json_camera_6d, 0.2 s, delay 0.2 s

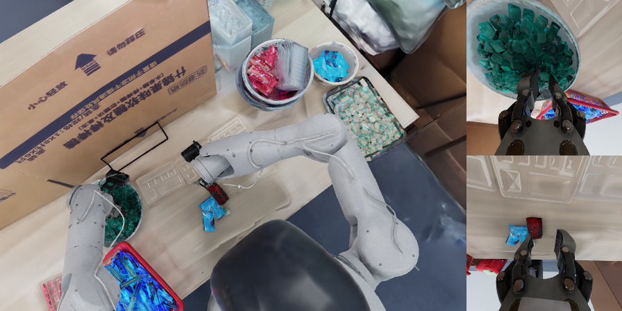R -58 75 1243, -2 23 97, 75 -64 16, 44. L -388 190 1217, 1 25 97, 95 31 -9, 15. Camera 1306, 0 -25 -97
{"right": {"position": [-0.058, 0.075, 1.243], "rotation": [-0.656, -0.737, 0.161, 0.755, -0.636, 0.162], "gripper": 0.044}, "left": {"position": [-0.388, 0.190, 1.217], "rotation": [0.319, -0.919, 0.233, 0.948, 0.307, -0.086], "gripper": 0.015}}

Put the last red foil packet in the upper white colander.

{"right": {"position": [-0.067, 0.110, 1.272], "rotation": [-0.656, -0.733, 0.180, 0.755, -0.634, 0.167], "gripper": 0.045}, "left": {"position": [-0.389, 0.190, 1.212], "rotation": [0.320, -0.916, 0.242, 0.947, 0.310, -0.080], "gripper": 0.028}}
